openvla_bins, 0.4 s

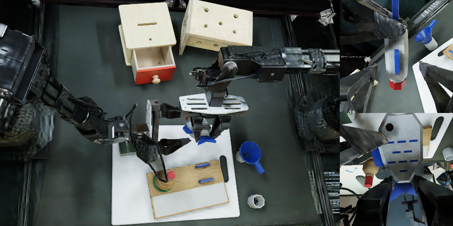R 83 58 719, -13 71 69, 98 0 19, 28. L 46 37 765, 98 0 22, -8 92 39, 62. Camera 863, 17 -32 -93

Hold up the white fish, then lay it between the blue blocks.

128 128 128 128 128 128 54 135 128 129 128 128 128 255
